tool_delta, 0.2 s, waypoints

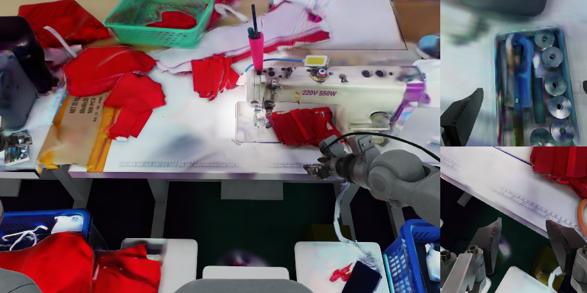R 231 867 527, -29 79 54, 88 0 48, 47. L -666 979 670, -14 87 47, 96 0 29, 92. Camera 990, -2 83 56, 100 2 0

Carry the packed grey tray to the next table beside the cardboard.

R500500500500500499499 L504501487500500500499
